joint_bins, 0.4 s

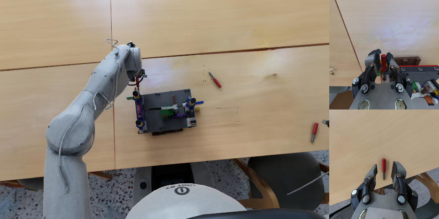R joints -17 0 -14 -51 16 -17 35, 269 -778 77, 35 -17 -92, -43 -90 1, 41. L joints -1 -81 18 -40 -23 29 -58, 589 141 109, 18 1 -98, 4 -100 0, 14. Camera 238 32 909, 20 -2 -98, -9 -100 0

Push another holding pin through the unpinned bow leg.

112 107 117 153 147 118 116 89 128 129 127 127 127 127 126 0
